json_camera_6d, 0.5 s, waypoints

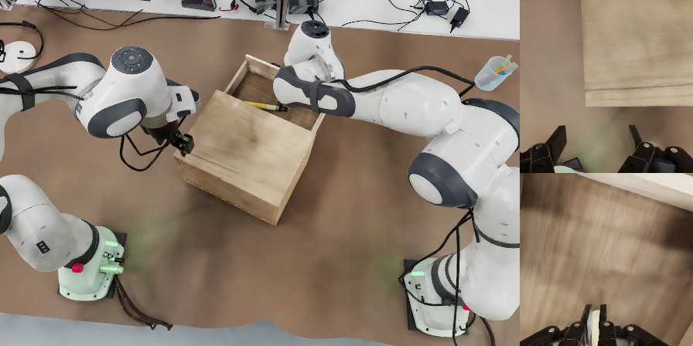R 65 -215 1186, -18 37 91, -16 90 -40, 13. L -230 -69 971, -1 38 92, 90 42 -16, 70. Camera 1164, 1 -39 -92
{"right": {"position": [0.065, -0.215, 1.186], "rotation": [0.969, 0.222, 0.103, -0.164, 0.902, -0.399], "gripper": 0.013}, "left": {"position": [-0.230, -0.069, 0.971], "rotation": [0.446, -0.825, 0.346, 0.895, 0.415, -0.163], "gripper": 0.070}}

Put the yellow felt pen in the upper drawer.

{"right": {"position": [0.063, -0.238, 1.196], "rotation": [0.961, 0.255, 0.104, -0.197, 0.901, -0.387], "gripper": 0.000}, "left": {"position": [-0.230, -0.069, 0.971], "rotation": [0.446, -0.825, 0.347, 0.895, 0.416, -0.162], "gripper": 0.070}}
